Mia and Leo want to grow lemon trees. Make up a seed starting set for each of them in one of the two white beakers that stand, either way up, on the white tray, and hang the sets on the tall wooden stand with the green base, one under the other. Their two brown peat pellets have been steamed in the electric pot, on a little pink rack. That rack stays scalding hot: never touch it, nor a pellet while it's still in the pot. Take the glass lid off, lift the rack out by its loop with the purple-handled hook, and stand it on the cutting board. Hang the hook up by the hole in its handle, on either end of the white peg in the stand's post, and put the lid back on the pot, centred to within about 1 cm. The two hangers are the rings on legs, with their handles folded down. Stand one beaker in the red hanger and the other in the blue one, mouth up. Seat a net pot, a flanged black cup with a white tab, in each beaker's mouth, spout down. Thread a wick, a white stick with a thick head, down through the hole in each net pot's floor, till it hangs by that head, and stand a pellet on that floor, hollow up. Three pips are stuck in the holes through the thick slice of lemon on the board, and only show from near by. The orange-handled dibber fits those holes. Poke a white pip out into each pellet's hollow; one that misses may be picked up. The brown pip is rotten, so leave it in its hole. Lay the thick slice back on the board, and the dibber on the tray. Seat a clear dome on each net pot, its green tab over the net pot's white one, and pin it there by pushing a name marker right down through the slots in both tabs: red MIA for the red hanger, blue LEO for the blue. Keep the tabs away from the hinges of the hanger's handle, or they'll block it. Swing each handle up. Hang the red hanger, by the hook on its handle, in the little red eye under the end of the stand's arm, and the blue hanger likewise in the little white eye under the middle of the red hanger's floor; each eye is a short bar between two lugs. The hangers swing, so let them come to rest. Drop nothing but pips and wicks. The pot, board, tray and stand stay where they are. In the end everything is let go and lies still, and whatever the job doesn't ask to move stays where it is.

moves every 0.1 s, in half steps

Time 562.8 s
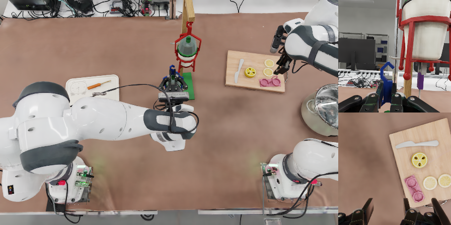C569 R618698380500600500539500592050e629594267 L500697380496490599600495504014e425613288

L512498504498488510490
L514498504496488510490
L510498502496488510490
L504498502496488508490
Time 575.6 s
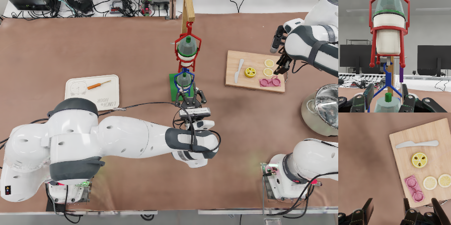C569 R618698380500600500539500592050e629594267 L517699365489485598599499511046e438626283

L496500478
L494500484
L494500488
L492500492
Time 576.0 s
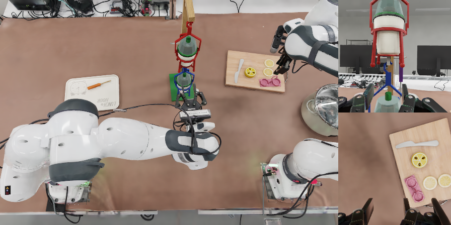C569 R618698380500600500539500592050e629594267 L517699363489485598599499511046e438626282

L492500492
L494500492
L496500494
L498500496
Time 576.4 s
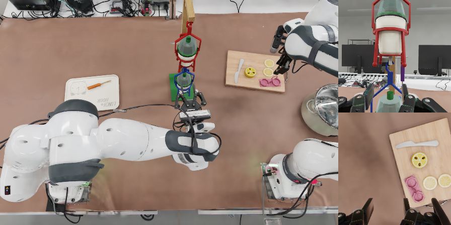C569 R618698380500600500539500592050e629594267 L516699362488486598599499512046e438626282

hold
hold
hold
hold
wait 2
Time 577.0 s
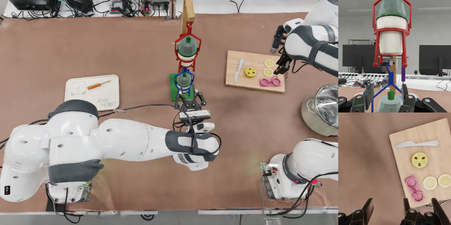C569 R618698380500600500539500592050e629594267 L516699362487486598599499513046e438625281

hold
hold
hold
hold
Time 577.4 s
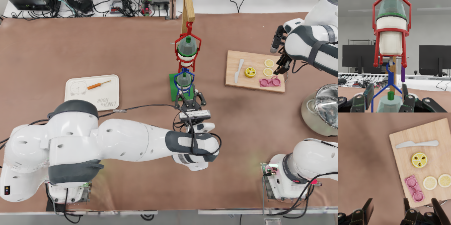C569 R618698380500600500539500592050e629594267 L516698362487485598599499513046e438625281

hold
hold
hold
hold
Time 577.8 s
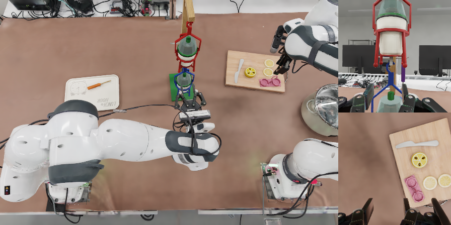C569 R618698380500600500539500592050e629594267 L516698362487485598599499513046e438625281

hold
hold
hold
hold
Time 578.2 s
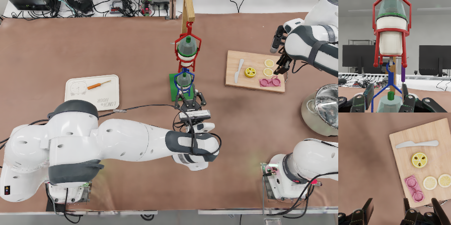C569 R618698380500600500539500592050e629594267 L516698362487485598599499513046e438625281

done
